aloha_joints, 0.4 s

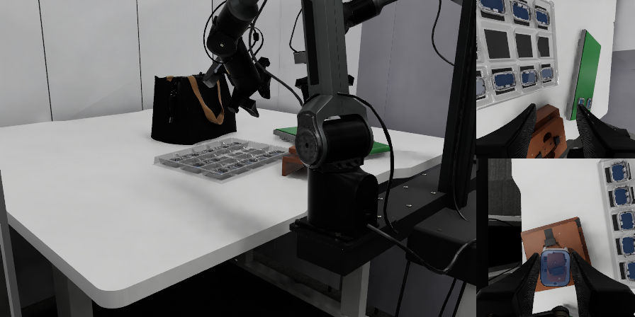R joints 42 106 -78 25 57 -59, 246 17 143, -12 40 -91, 99 0 -14, 36. L joints -13 102 -65 -58 45 20, 365 80 155, 22 -69 -69, 0 -71 70, 46. Camera -343 810 302, 70 -66 -27, -68 -73 0
[-0.233, 1.777, -1.133, -1.013, 0.779, 0.345, 0.46, 0.728, 1.857, -1.360, 0.437, 0.996, -1.038, 0.36]

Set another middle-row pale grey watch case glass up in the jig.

[-0.233, 1.777, -1.133, -1.013, 0.778, 0.347, 0.47, 0.799, 1.884, -1.251, 0.369, 0.843, -1.253, 0.31]
